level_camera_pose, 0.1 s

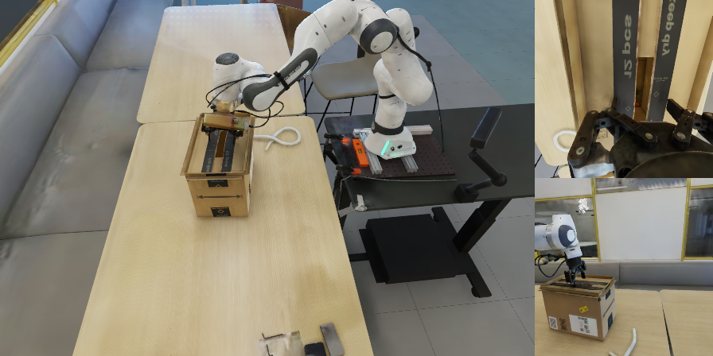R -175 848 950, -15 99 0, -99 -15 2, 88. Camera 1104, 0 74 67, 100 0 0
R456712488485599500401485502088

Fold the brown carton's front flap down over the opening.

R456712488485599501401485503088
